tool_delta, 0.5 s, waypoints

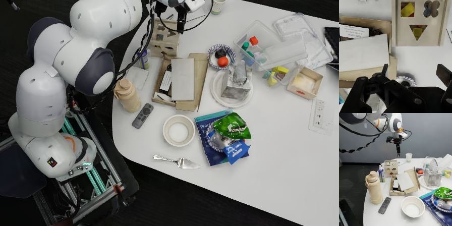R 60 834 649, 3 100 0, 16 0 99, 87. Camera 1076, 0 96 28, 100 0 0

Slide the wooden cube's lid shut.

R501504501500503499499
